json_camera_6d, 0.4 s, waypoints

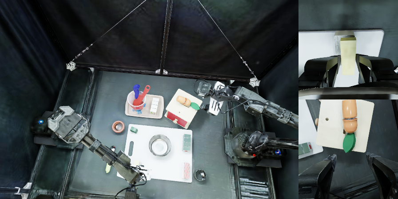R 264 13 934, -37 16 92, 35 -89 29, 52. L -66 342 948, -2 25 97, -99 -12 0, 23. Camera 1056, 1 -44 -90
{"right": {"position": [0.264, 0.013, 0.934], "rotation": [-0.861, -0.429, -0.272, 0.351, -0.890, 0.291], "gripper": 0.052}, "left": {"position": [-0.066, 0.342, 0.948], "rotation": [-0.114, 0.961, -0.250, -0.993, -0.117, 0.005], "gripper": 0.023}}

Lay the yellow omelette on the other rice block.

{"right": {"position": [0.264, 0.013, 0.934], "rotation": [-0.861, -0.429, -0.273, 0.350, -0.890, 0.293], "gripper": 0.053}, "left": {"position": [-0.065, 0.347, 0.962], "rotation": [-0.110, 0.961, -0.256, -0.994, -0.109, 0.016], "gripper": 0.012}}
